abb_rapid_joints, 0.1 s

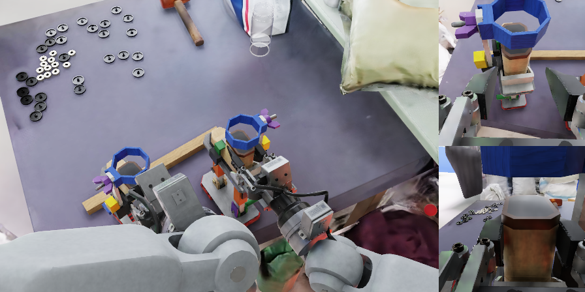R joints -65 44 -3 114 35 8 32, 545 -192 266, 99 13 -1, 13 -99 -5, 42. L joints -48 -77 83 -118 -142 -28 -87, 489 8 321, 75 10 -65, 15 -99 2, 51. Camera 107 52 1030, 50 -23 -84, -42 -91 0
T_ROB_R: MoveAbsJ [-65.0,44.5,-2.6,113.9,35.3,8.1,31.7], vmax, fine, tool0;
T_ROB_R: g_MoveTo 42.0;
T_ROB_L: MoveAbsJ [-48.1,-76.6,82.5,-118.4,-142.3,-28.1,-87.1], vmax, fine, tool0;
T_ROB_L: g_MoveTo 51.0;

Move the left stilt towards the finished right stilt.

T_ROB_R: MoveAbsJ [-64.8,44.8,-2.7,113.6,34.8,8.5,31.8], vmax, fine, tool0;
T_ROB_R: g_MoveTo 20.4;
T_ROB_L: MoveAbsJ [-48.0,-78.5,83.6,-115.2,-143.1,-28.9,-87.1], vmax, fine, tool0;
T_ROB_L: g_MoveTo 50.5;
